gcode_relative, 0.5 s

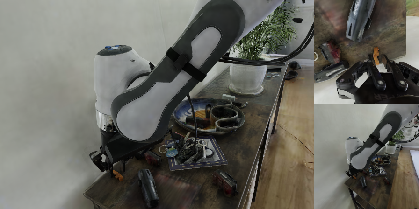R 748 143 25, 19 0 -98, 33 94 7, 32. Camera 379 434 431, 53 -73 -42, -83 -56 -7

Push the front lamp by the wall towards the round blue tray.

G91 G1 X-2.7 Y0.0 Z11.7 A0.0 B0.0 C0.0 S32.2
